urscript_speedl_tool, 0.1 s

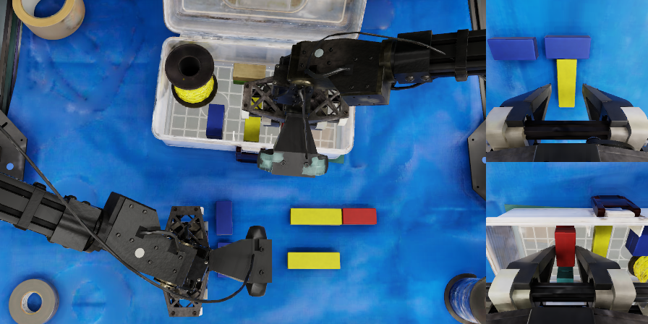R 75 719 226, 1 100 0, -100 1 8, 26. L -85 755 5, -2 100 1, 1 1 -100, 39. Camera 787, 0 98 21, 100 0 0

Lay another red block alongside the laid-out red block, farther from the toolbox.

speedl(in_tool([-0.018, -0.004, -0.131, 0.01, 0.00, 0.06]), a=5) # right
rq_move(198) # right
speedl(in_tool([-0.072, -0.051, -0.027, 0.03, -0.06, -0.53]), a=5) # left
rq_move(50) # left
